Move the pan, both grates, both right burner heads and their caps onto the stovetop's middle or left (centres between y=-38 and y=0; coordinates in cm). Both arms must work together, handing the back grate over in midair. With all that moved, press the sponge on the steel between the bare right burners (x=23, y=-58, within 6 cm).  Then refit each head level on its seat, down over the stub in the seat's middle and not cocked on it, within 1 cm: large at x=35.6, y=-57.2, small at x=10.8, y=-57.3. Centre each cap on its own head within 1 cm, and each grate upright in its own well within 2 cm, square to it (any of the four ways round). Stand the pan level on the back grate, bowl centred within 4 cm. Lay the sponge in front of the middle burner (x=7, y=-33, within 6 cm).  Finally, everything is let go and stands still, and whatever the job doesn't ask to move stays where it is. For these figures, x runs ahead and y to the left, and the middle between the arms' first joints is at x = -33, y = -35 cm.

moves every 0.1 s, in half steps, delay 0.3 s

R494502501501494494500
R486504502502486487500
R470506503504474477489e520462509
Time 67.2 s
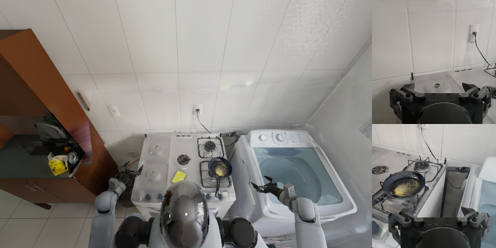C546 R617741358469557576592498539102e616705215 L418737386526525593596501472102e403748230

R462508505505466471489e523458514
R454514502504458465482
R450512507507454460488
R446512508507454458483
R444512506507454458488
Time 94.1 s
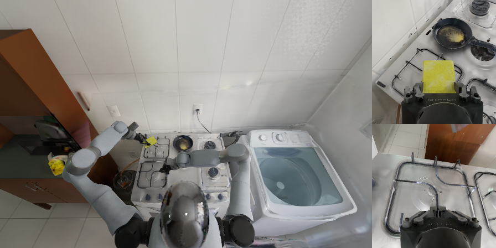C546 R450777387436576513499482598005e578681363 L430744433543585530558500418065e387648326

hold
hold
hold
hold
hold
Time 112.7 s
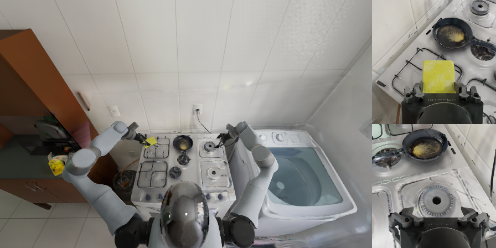C546 R564766447445582517530500595101e606675349 L430744433543585530558500418065e388648326

hold
R488514502
R478528504
R464546502
R458552505
R462550505
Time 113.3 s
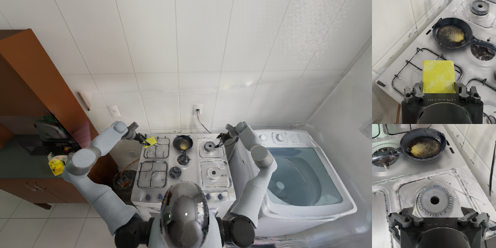C546 R562768448445582518531500595101e604677351 L430744433543585530558500418065e388648326

R472542505
R483530505
R487524504
R492512503500502500474
R496506503500502500474
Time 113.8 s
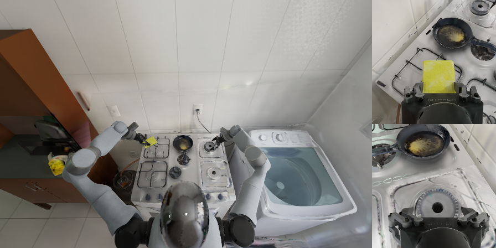C546 R554779449445582517530500595101e600682354 L430744433543585530558500418065e388648326

R500502500500500500481
R500502500500500500486
R500502500500500500486
R500502500500500500486
R500484500
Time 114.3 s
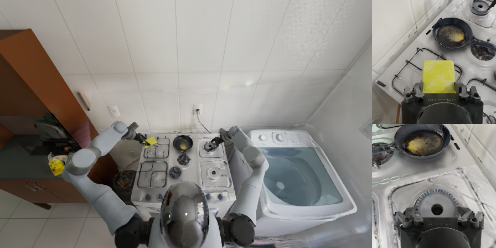C546 R553780450445582518531500595090e600682354 L430744433543585530558500418065e388648326

R500466500
R489450484
R482448467500498498490
R457462431500494500490
R438474405500492500490
R428490383498490500490
R424494382498490500490
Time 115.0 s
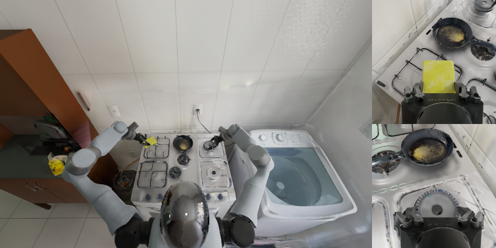C546 R549771445446582519531499595090e604675350 L430744433543585530558500418065e388648326

R425498379498490500490
R424498382498490500490e538490463
R426500381498490500490e533498468
R422496384500490502490
R422496382500490502490
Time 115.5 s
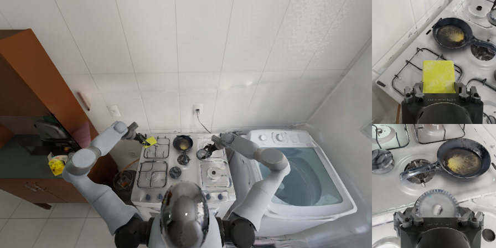C546 R531770417445583514524500597090e614666340 L430744433543585530558500418065e388648326

R422496382498490502490
R429504387498490502490
R432512392500492502490
R446530414498494500490
R459546428498492500490
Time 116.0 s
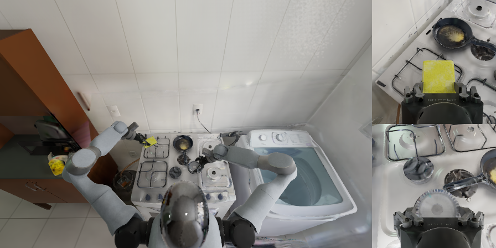C546 R513771389444582511517499598090e618666336 L430744433543585530558500418065e388648326

R479546463
R493540481
R500532498
R502526500
R502514500
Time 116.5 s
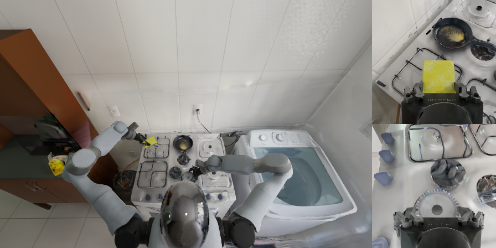C546 R504780376443582508514499599090e616669339 L430744433543585530558500418065e388648326

R502506500
hold
hold
hold
hold
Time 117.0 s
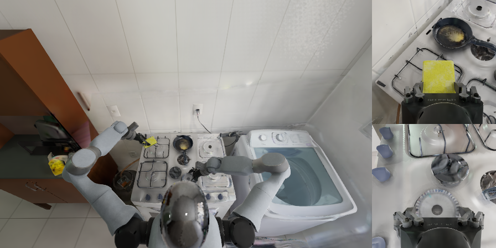C546 R504783376443582508514500599090e616671340 L430744433543585530558500418065e388648327

R500500500500500500514 L520502498
R500500500500500500513 L540504495500504500500
R512484498500500500511 L579506490500510500500
R524466498 L601510488500510500500
R542440495 L624514480498514498500
R554426492 L630516479498514498500
R544436494 L633516480498514500500
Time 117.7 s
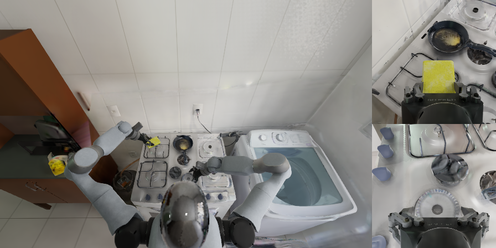C546 R506780375443582508513500599102e618669337 L443745432544585529555501416065e392647329

R530454497 L635516480498514500500
R515478495e505478481 L633516480500514500500
R506492499e495480495 L631516481500514500500
L631516481500514500500
R499498496 L631514483500514500500
